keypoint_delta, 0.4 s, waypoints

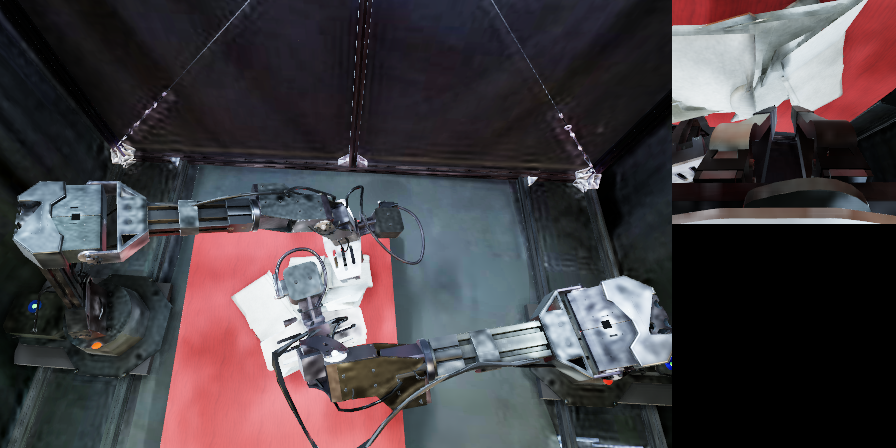R -49 658 151, -26 83 49, -93 -9 -35, 12. L 41 739 297, 29 96 5, -18 0 98, 11. Camera 848, 1 89 45, 100 -1 0

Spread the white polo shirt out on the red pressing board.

R501499494492500497501500499 L499501503502499491498499513
